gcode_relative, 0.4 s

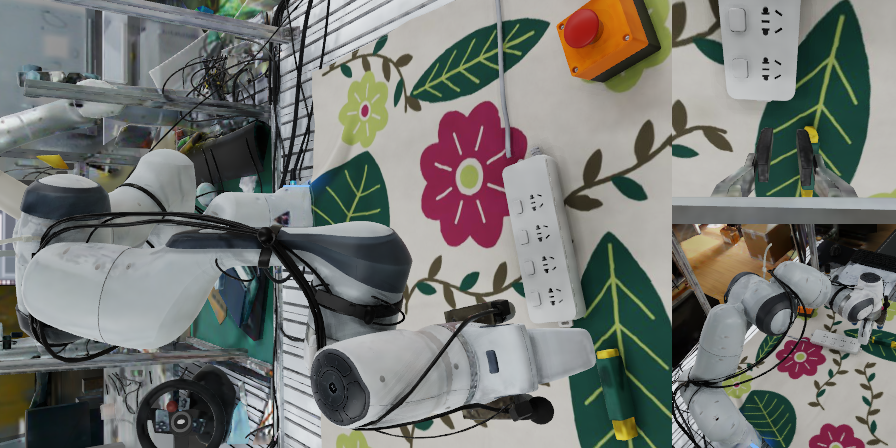R 634 -160 62, 0 0 -100, 97 26 -1, 21. Camera 1058 -13 673, -83 0 -56, 56 0 -83

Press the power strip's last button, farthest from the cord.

G91 G1 X-17.6 Y17.9 Z-2.1 A0.3 B0.1 C-0.2 S0.0
